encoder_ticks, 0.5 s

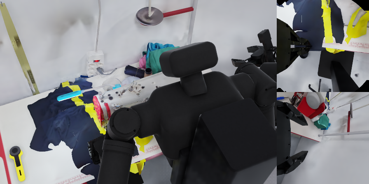R joints 13 -11 -46 -133 18 52 80, 377 -440 194, 77 31 -56, 37 -93 0, 108. L joints 61 28 0 -150 -75 35 -82, 91 283 20, 0 0 -100, -98 -19 0, 9. Camera -519 354 1352, 57 -20 -79, -32 -95 0
2193,1926,1522,535,2250,2637,2961,108,2737,2371,2047,336,1193,2442,1120,9

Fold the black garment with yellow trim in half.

2193,1926,1522,535,2250,2637,2961,108,2830,2395,2162,286,1281,2406,1180,0
